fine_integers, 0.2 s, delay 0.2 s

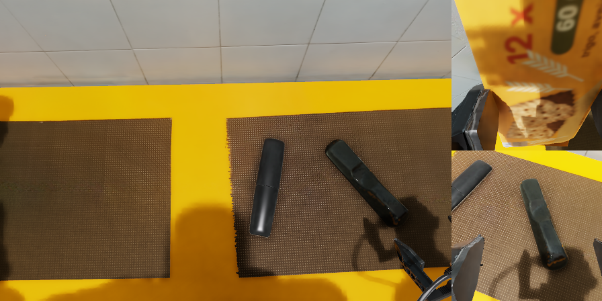R 169 -280 175, 74 30 -60, 38 -93 0, 80. L 284 441 208, 76 24 -61, -20 -80 -56, 58. Camera 149 0 701, 25 0 -97, 1 -100 0
16863,-28014,17540,-26216,-5126,-13067,7980,28353,44137,20819,-23933,5949,-10446,5792

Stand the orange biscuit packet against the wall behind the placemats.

16864,-28011,17546,-26215,-5131,-13069,7980,29015,41261,19012,-24361,4956,-11303,5320
